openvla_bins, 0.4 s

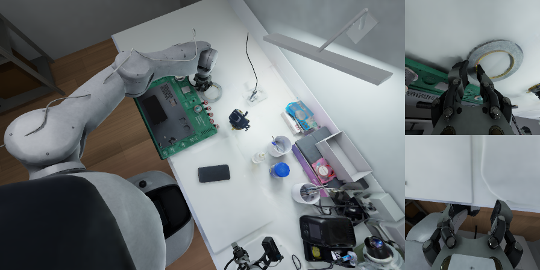R 137 447 714, -7 16 99, 44 89 -11, 90. L 5 -244 1005, 0 28 96, 92 38 -11, 16. Camera 911, 0 -28 -96

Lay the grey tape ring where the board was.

128 128 128 128 128 128 190 130 113 82 128 128 128 0
